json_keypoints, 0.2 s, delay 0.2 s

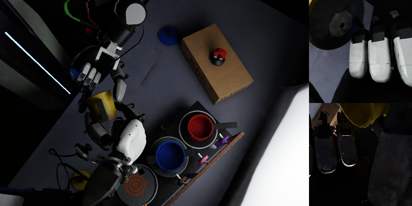R 343 -23 205, -87 47 14, -39 -84 38, 61, tips 43 113 71, 46 27 78, 22 74 7, 36 73 -8, 46 74 -26. L 323 -13 226, 77 -53 -37, -64 -66 -40, 86, tips 44 -124 68, 43 -10 73, 24 -71 8, 36 -69 -6, 50 -67 -21. Camera 542 -80 833, -16 23 -96, 82 58 0
{"right": {"points": [447.8, -79.4, 187.4, 358.8, 10.6, 189.6, 327.4, -57.5, 219.9], "thumb": [43.1, 113.1, 71.1], "index": [46.3, 27.2, 77.5], "middle": [22.2, 74.5, 7.1], "ring": [35.8, 73.3, -8.1], "little": [45.6, 73.8, -25.6]}, "left": {"points": [231.0, 50.0, 270.1, 289.0, -48.1, 205.1, 357.1, 21.5, 247.4], "thumb": [43.6, -124.0, 68.2], "index": [43.1, -10.4, 72.8], "middle": [23.7, -70.9, 7.8], "ring": [36.4, -69.4, -6.1], "little": [49.8, -66.7, -20.8]}}

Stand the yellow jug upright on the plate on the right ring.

{"right": {"points": [456.7, -84.5, 199.2, 358.2, -13.7, 197.2, 342.9, -44.1, 211.0], "thumb": [43.0, 113.1, 71.1]}, "left": {"points": [220.5, 60.0, 271.3, 276.6, -39.4, 204.5, 348.1, 33.5, 248.8], "thumb": [43.7, -123.7, 68.2], "index": [43.2, -10.7, 72.8]}}
